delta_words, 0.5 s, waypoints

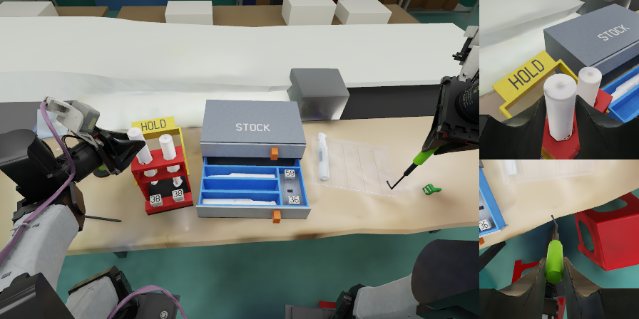R 350 315 300, 14 87 47, 96 0 -29, 17. L -223 407 387, 58 1 82, 82 1 -58, 30. Camera 628, 2 77 64, 100 -2 0

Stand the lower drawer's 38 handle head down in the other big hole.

R right 0 close 17 L down 3 away 1 tipright 1 close 30
